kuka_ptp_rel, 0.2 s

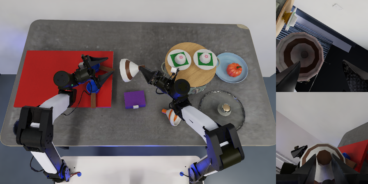R joints 21 94 48 55 -31 58, 408 -48 265, 61 79 8, 49 -30 -82, 21. L joints -7 108 55 74 62 -139, 420 94 263, 33 -93 16, 45 30 84, 63. Camera -1 -3 993, 38 -3 -92, -1 -100 3

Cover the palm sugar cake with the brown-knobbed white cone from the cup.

R: PTP_REL {A1 -2.92, A2 -5.85, A3 1.72, A4 -12.42, A5 0.57, A6 -4.77}
R: GRIP(8.7)
L: PTP_REL {A1 1.15, A2 -5.74, A3 -6.28, A4 -2.94, A5 -2.66, A6 9.53}
L: GRIP(87.9)
